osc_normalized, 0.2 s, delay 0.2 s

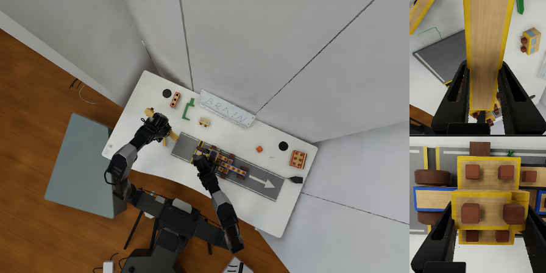R 356 -32 102, 50 2 -87, 2 -100 -2, 63. L 397 246 153, 26 -21 -94, 91 -26 32, 31. Camera 330 -4 1430, 10 4 -99, 41 -91 0

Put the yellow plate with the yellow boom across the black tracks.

[0.014, 0.009, 0.018, 0.019, -0.014, -0.009, 0.54, 0.000, 0.000, 0.000, 0.000, 0.000, 0.000, 1.00]
